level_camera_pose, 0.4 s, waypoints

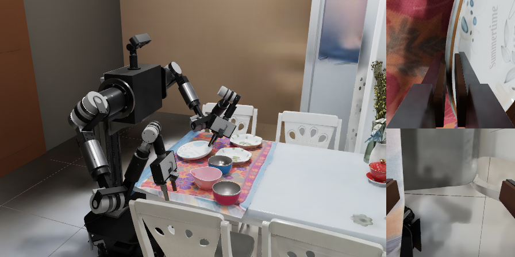R -94 771 1319, 21 98 -6, -34 1 -94, 74. L 99 774 1850, -48 87 -14, -83 -50 -24, 5. Camera 836, 0 34 94, 100 0 0
R476693580521598494466501406074 L525693712452587486417450476005

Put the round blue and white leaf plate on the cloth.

L525700712452587486417450476000
